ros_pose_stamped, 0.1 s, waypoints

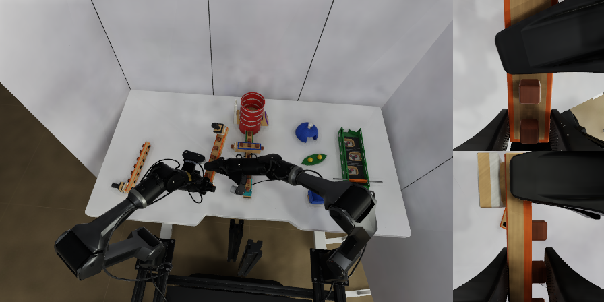R 248 129 170, 10 93 -37, -29 38 88, 27. L 192 140 150, 28 -40 -87, -35 -89 29, 31. Camera -149 49 993, 49 3 -87, 7 -100 1
right_pose: {position: {x: 0.2482, y: 0.1292, z: 0.1697}, orientation: {x: -0.094, y: 0.821, z: 0.550, w: 0.121}}
right_gripper: {position: 0.0268}
left_pose: {position: {x: 0.1925, y: 0.1401, z: 0.1500}, orientation: {x: 0.957, y: -0.148, z: 0.175, w: 0.180}}
left_gripper: {position: 0.0313}

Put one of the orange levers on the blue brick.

right_pose: {position: {x: 0.2486, y: 0.1294, z: 0.1696}, orientation: {x: -0.090, y: 0.824, z: 0.546, w: 0.124}}
right_gripper: {position: 0.0000}
left_pose: {position: {x: 0.1921, y: 0.1399, z: 0.1500}, orientation: {x: 0.958, y: -0.145, z: 0.174, w: 0.176}}
left_gripper: {position: 0.0553}
